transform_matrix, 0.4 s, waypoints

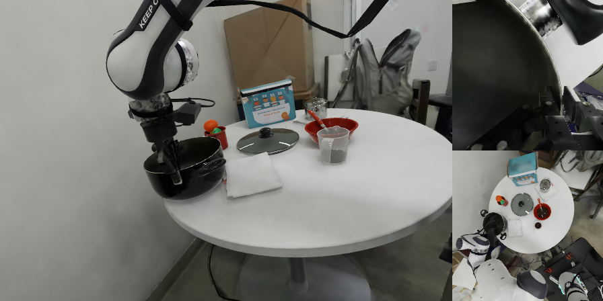R 696 311 86, -3 0 -100, -79 61 2, 17. Camera 189 462 345, 78 -49 -39, -59 -78 -22
matrix: -0.610 -0.792 -0.029 0.696 -0.793 0.610 -0.002 0.311 0.019 0.022 -1.000 0.086; gripper: 0.017

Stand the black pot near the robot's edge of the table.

matrix: -0.610 -0.793 -0.008 0.699 -0.793 0.610 0.001 0.314 0.004 0.007 -1.000 0.089; gripper: 0.000
